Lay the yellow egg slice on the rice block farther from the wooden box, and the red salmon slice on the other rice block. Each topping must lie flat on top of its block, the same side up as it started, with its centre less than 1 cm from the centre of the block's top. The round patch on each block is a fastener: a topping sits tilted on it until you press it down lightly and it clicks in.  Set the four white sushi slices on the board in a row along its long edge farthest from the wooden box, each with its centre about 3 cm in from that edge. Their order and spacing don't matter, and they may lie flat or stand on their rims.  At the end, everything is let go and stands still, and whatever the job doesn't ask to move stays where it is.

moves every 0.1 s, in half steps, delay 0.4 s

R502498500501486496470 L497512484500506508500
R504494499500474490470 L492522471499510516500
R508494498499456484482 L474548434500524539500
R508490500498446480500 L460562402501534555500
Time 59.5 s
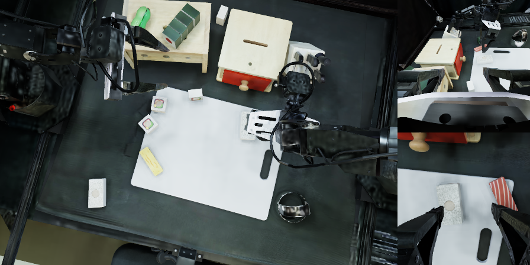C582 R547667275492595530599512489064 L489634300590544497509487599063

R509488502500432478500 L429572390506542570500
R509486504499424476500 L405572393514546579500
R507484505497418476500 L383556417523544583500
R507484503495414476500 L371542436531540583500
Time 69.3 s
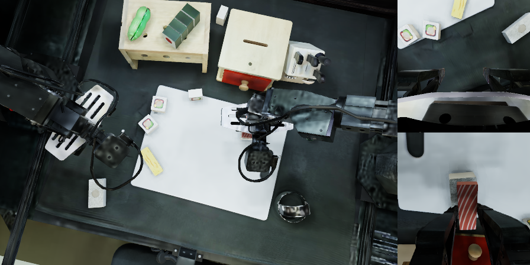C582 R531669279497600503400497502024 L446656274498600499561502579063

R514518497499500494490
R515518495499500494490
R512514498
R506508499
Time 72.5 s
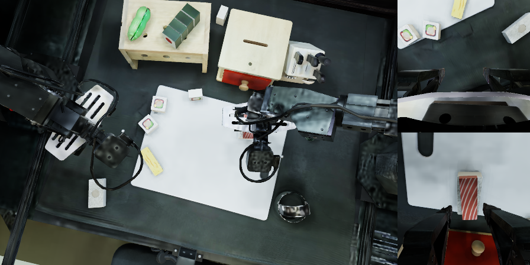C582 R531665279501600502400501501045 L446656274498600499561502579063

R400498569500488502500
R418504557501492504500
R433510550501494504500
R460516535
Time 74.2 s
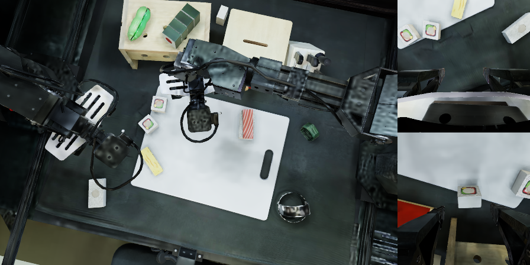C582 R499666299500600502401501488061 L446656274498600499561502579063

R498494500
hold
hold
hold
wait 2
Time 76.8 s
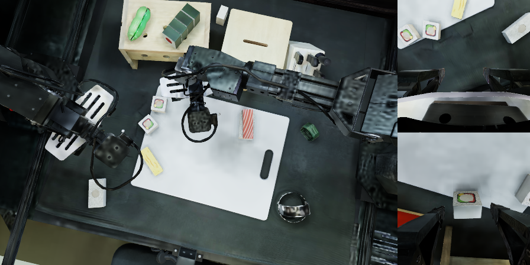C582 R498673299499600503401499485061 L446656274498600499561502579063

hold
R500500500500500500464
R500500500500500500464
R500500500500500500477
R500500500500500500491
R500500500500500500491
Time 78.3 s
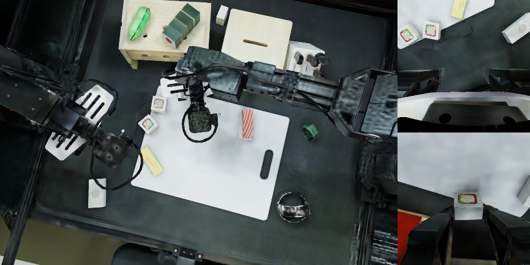C582 R498674299500600503401500485035 L446656274498600499561502579063

R533468338501522506490
R536478336501526506490
R539484339501526504490
R541488341501526504490
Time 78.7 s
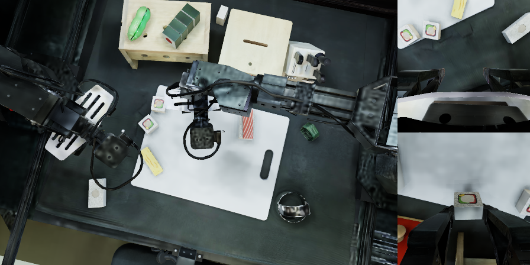C582 R502668287502600502400502494035 L446656274498600499561502579063

R536494356501520504490
R533496369501516504490
R524508405498510502490
R515516434498508502490
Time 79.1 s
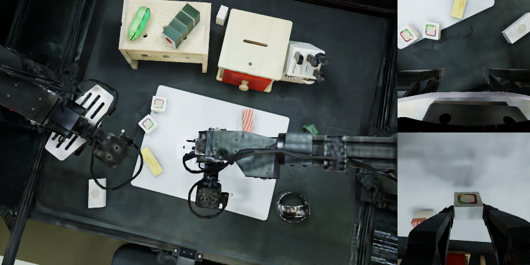C582 R510666259501600503401501511035 L446656274498600499561502579063

R506522468499506504490
R501526485
R499524496
R500520498
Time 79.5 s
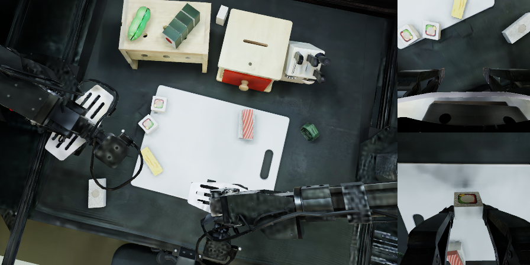C582 R516668237501600503402500520035 L446656274498600499561502579063

R500516498
R500514498
R500512498
R500508498
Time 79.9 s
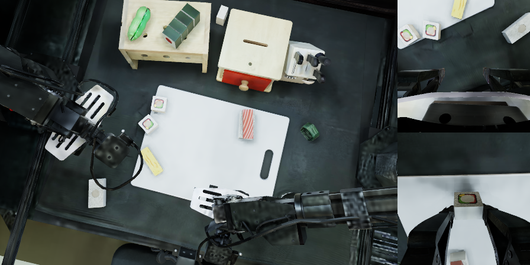C582 R516671235499600503402498522035 L446656274498600499561502579063

R500506498
R500504500
R500504500
hold
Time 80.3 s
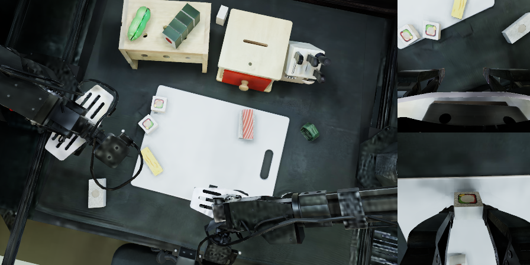C582 R516673235499600503402498522035 L446656274498600499561502579063

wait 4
R500500500500500500518 L504492509500508500500
R500500500500500500518 L510482518500518500500
R500482500500500500513 L522480540500538500500
R500462500 L532482559500552500500
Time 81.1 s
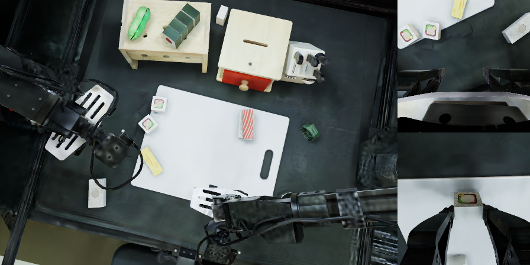C582 R516673235499600503403499522035 L446656274498600499561502579063

R519428502 L537488570500564498500
R531394504 L537494572500572498500
R576384511 L536506568498576498500
R615390515 L536518566498578500500
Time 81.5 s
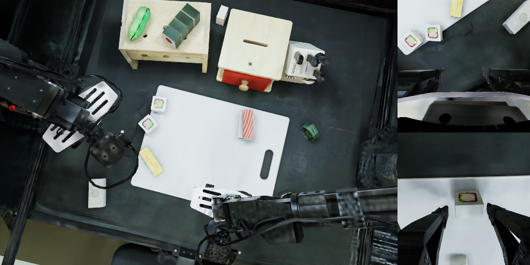C582 R517673235500600503403500522051 L448654278497600500575502566063

R638398519 L529546551500572500500
R649408521500502500500 L520568541500568500500
R638422519 L509568523500544500500
R624434518 L498558513498520502500
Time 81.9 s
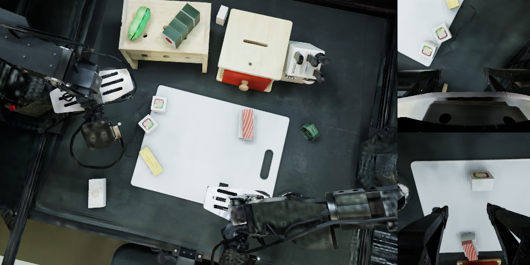C582 R526658237500600503403499522051 L455654290498600500597502523063

R588456511 L495536503498506502500
R560472506 L493520504
R531488502 L492508502
R515496501 L492506502
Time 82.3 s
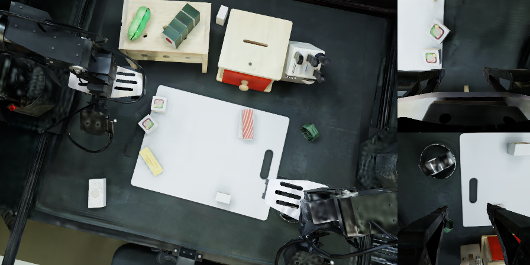C582 R550642240499600503403499524051 L459663296499600500599501486063

R504502499 L492506502
L492506502
L495504503
hold
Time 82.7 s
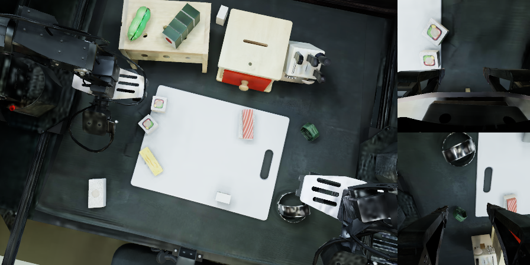C582 R560637242499600503403498524051 L459666296499600500599501484063

hold
hold
hold
L513502495
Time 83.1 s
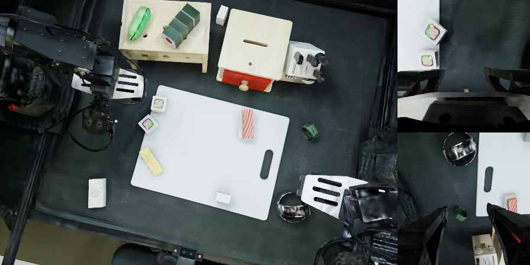C582 R560636242499600503403498524051 L459667296498600500599501485063

L527506494
L568508484
L599512476
L603518475
L589524476
L558532482
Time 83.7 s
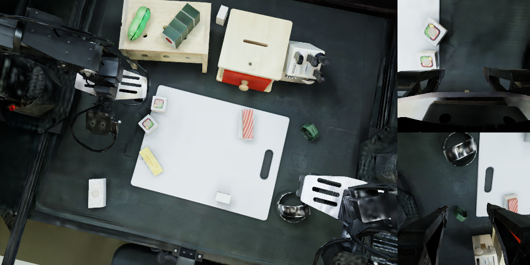C582 R560637242500600503403499524051 L460668296496600500599504485063

L532536487
L517528493
L511520492
L505514493
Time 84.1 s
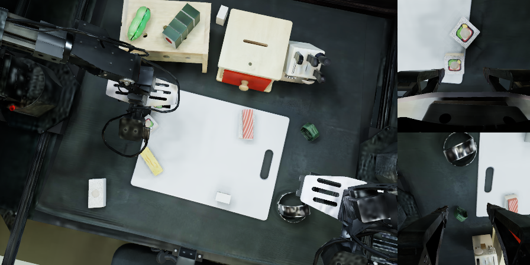C582 R560637242500600503403499524051 L475674293496600500599504485063

L501510494
L501504494
L501500494
L501498494
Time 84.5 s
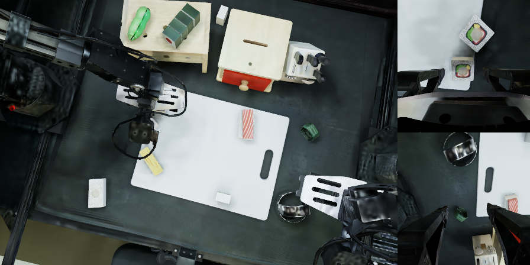C582 R560637242500600503403499524051 L478679293497600499599503485063

L503496495
L501496496
L502496498
hold
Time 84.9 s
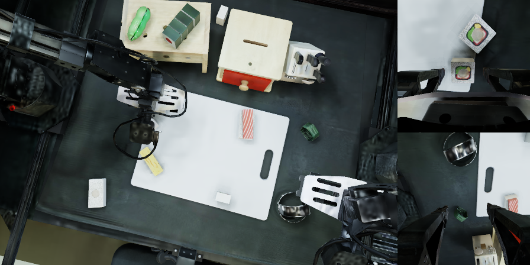C582 R560637242500600503403499524051 L477680293497600499599503485063

hold
hold
hold
hold
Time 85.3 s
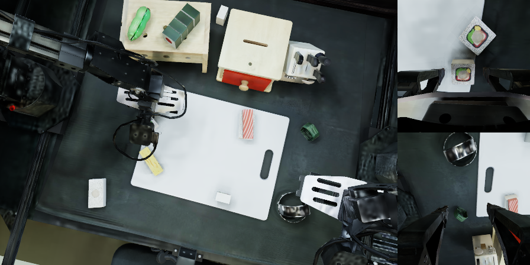C582 R560637242500600503403499524051 L477680292497600500599502485063

hold
L500500500502500502462
L500500500502500502462
L502500500500500500475
L504500499500500500490
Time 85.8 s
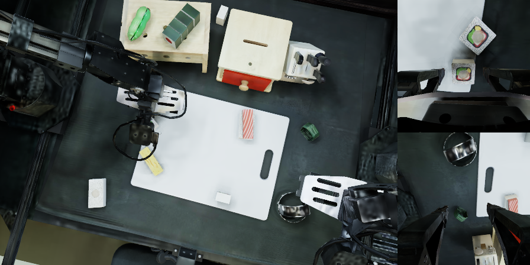C582 R560637242500600503403499524051 L478680292498600500599502485063

L506500499500500500491
L502500500500500500491
hold
hold
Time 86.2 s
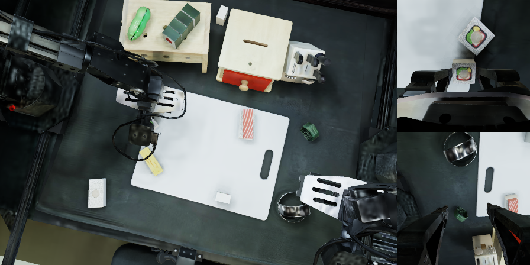C582 R560637242500600503403499524051 L477680292497600500599503485036

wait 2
L498484500
L500464500
L507440482
L513426463499502496490
L518436409499506496490
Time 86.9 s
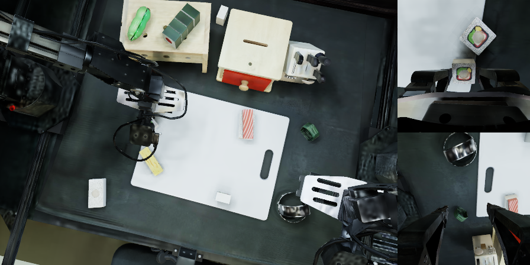C582 R560637242500600503403499524051 L478680292497600500599503485036

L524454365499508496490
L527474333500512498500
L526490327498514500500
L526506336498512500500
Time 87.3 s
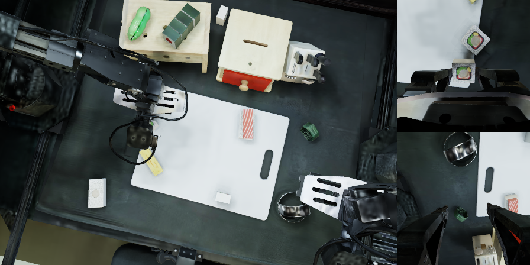C582 R560637242500600503403499524051 L478671288496600501599504485032

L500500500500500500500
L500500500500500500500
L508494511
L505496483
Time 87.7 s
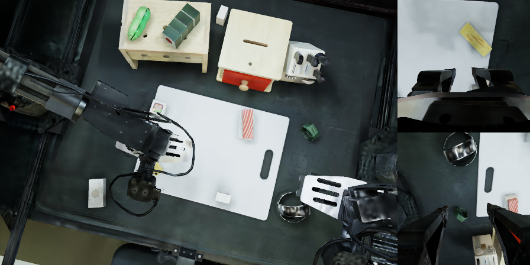C582 R560637242500600503403499524051 L482668261497600501598504478025

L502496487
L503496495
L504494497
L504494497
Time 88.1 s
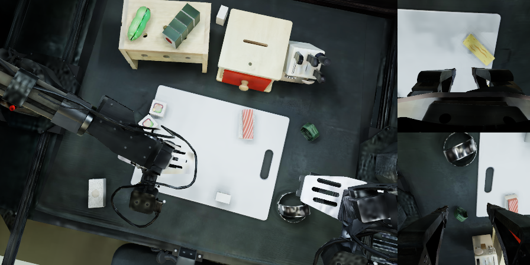C582 R560637242500600503403499524051 L483669258496600502597505478025

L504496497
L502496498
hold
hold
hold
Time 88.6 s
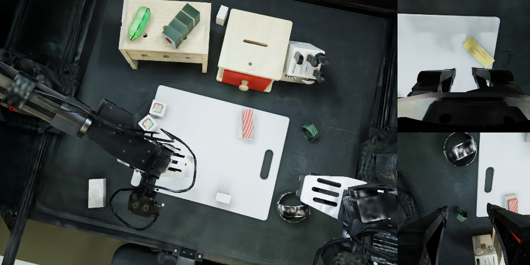C582 R560637242500600503403499524051 L483669257496600502597504477025

L495482507500500500538
L491464514500502500538
L461454557498502498524
L434456595497504496505
L410476632498504498500
L401496645500504498500
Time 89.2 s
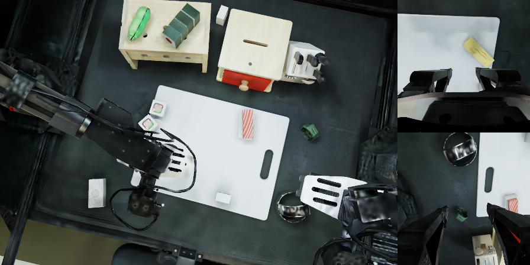C582 R560637242500600503403499524051 L482667258496600501597504477047

L404516632
L413530616500502502500
L443542573
L467548537
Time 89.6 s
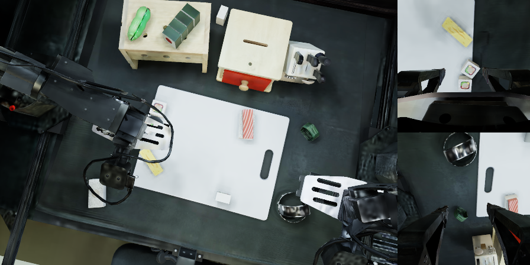C582 R560637242500600503403499524051 L471659273498600499597501474062

L482538512
L487524505
L491518504
L491514504
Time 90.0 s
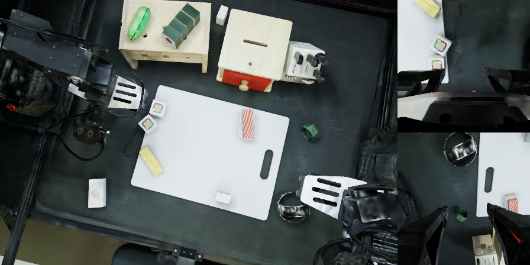C582 R560637242500600503403499524051 L460662291500600499596499473062

L491514504
L491514504
L491512504
L495508503
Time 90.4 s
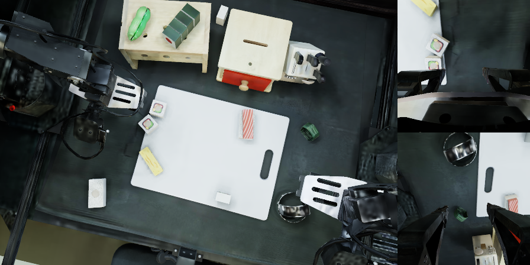C582 R560637242500600503403499524051 L459665291501600499596499473062

L498504502
hold
hold
hold
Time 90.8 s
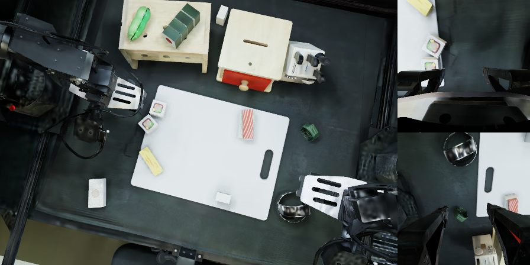C582 R560637242500600503403499524051 L458666291499600499596501473062

L514502497
L527504494
L567510490
L599514486
L599522486
L587528486
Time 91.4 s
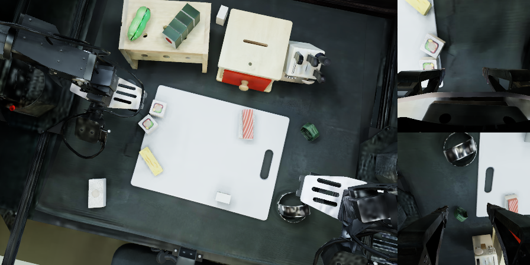C582 R560637242500600503403499524051 L458667291497600499596502473062

L555532491
L530536496
L514528499
L508520500
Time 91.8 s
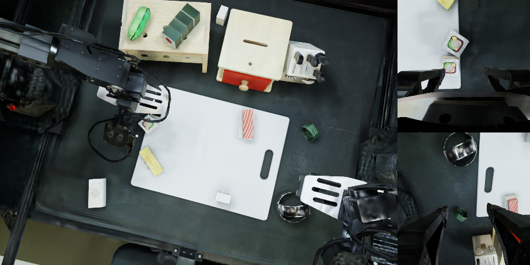C582 R560637242500600503403499524051 L472672289497600499596503473062

L502516502
L500512500
L500506500
hold
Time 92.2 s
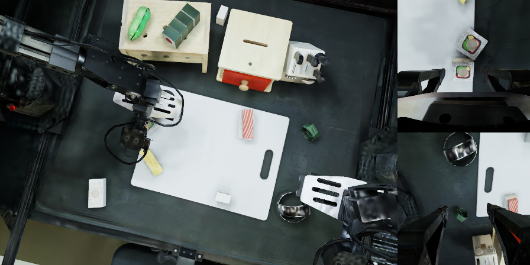C582 R560637242500600503403499524051 L477678289498600499596502473062

hold
hold
hold
L500498500502500498463
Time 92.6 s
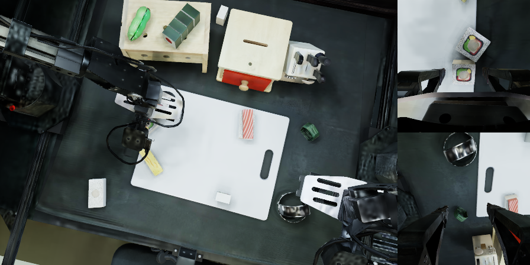C582 R560637242500600503403499524051 L477680289498600499596502473062

L500498500502500498463
L502496500500500498477
L502496498500500500491
L502496498500500500491
L502498500500500500491
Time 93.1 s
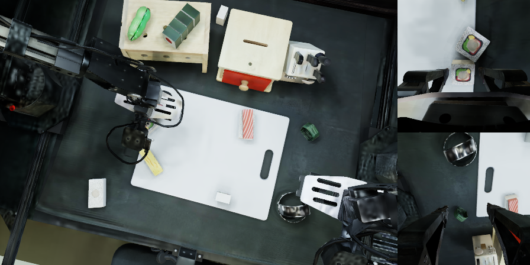C582 R560637242500600503403499524051 L477680289498600500596502473042

L504498499
L504498499
L504498499
L504498499
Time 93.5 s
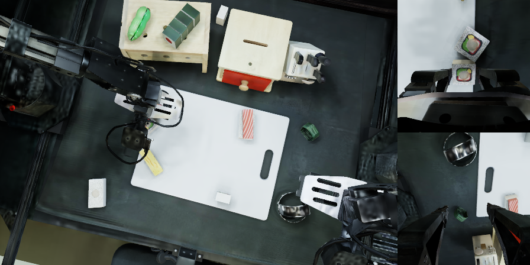C582 R560637242500600503403499524051 L477680289498600500596502473036

L504498499
hold
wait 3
L501494506
L502488512
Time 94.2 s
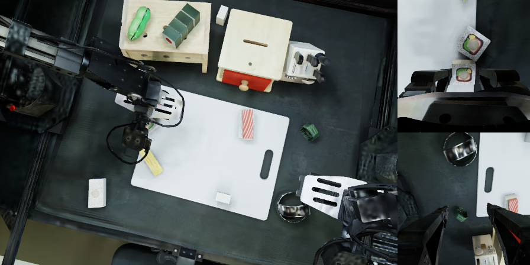C582 R560637242500600503403499524051 L477680289498600500596502473036

L502472512
L502460510
L513456485
L522454459
L540466416
L554478383
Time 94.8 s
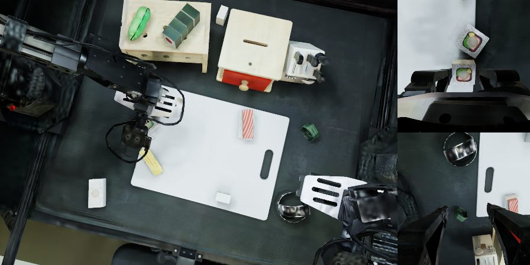C582 R560637242500600503403499524051 L477677290498600500596502473036

L550494382
L540500396500502500490
L517504392
L498506380
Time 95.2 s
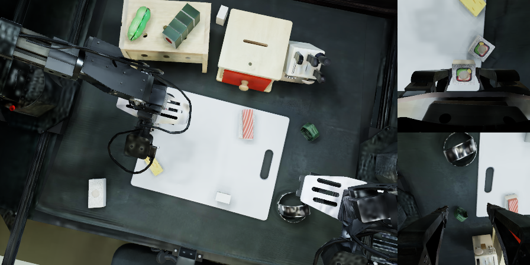C582 R560637242500600503403499524051 L483670281498600500597501474036

L486512372500500500490
L484518379
L491528414
L495536444
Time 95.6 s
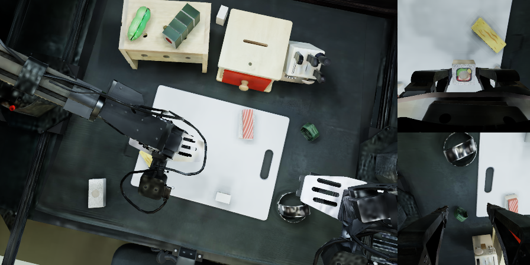C582 R560637242500600503403499524051 L488669262498600500597501475036

L501536475
L504534489
L504524497
L500520500
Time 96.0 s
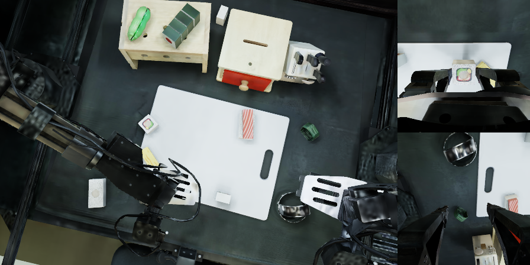C582 R560637242500600503403499524051 L486673243498600500597502474036

L498516502
L496516503
L495514505
L495510505
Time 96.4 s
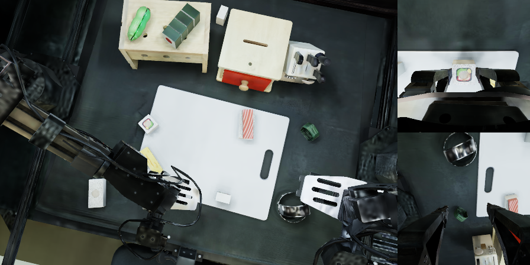C582 R560637242500600503403499524051 L486678240499600500597501474036

L495508505
L495508505
L495506505
L496504503
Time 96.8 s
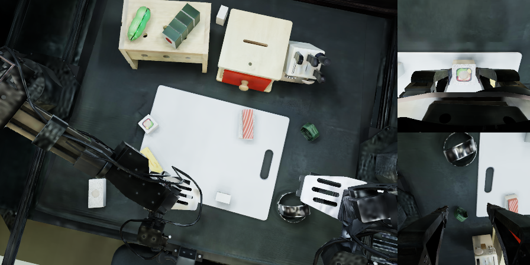C582 R560637242500600503403499524051 L487679240499600499597501474036

hold
hold
hold
hold
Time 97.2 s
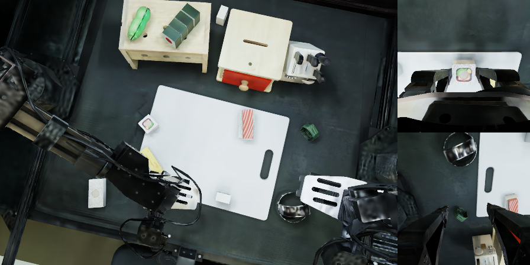C582 R560637242500600503403499524051 L486680241499600500597501474036

hold
L498500500500500502518
L500500500500500500518
L500500500500500500512
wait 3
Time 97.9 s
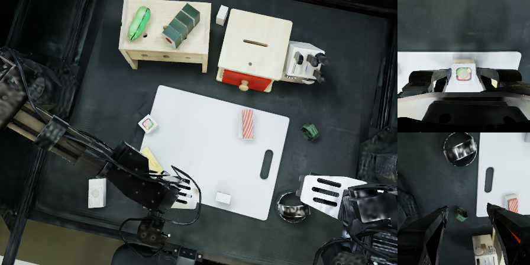C582 R560637242500600503403499524051 L486680241498600500597502474045

hold
L500484500
L500468500
L492430500500482500511
L485394497497464496511
L453398497497440495506
L420420500497424495500
